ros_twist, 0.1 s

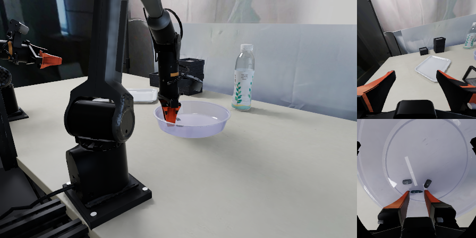R 314 -141 18, 0 0 -100, -58 -82 0, 40. L 170 294 177, 98 3 -21, -1 -98 -18, 100. Camera -194 -637 289, 69 63 -36, 67 -74 0

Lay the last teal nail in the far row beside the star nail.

right_twist: {linear: {x: -0.002, y: -0.007, z: -0.017}, angular: {x: 0.00, y: 0.00, z: 0.00}}
right_gripper: {position: 0.041}
left_twist: {linear: {x: 0.000, y: 0.000, z: 0.000}, angular: {x: 0.00, y: 0.00, z: 0.00}}
left_gripper: {position: 0.100}
